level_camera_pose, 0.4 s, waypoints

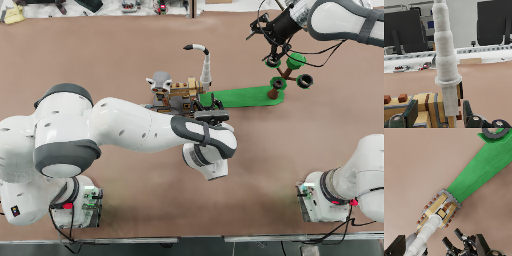R 218 666 542, -49 87 3, 64 39 -66, 86. L 45 839 454, -8 18 98, 99 8 6, 57. Camera 1032, -1 94 35, 100 1 0
R555666385451587503564539434086 L511710364492518598599508506057

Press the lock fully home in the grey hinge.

R571654386468594505594533487086 L514711366491518598600507508056
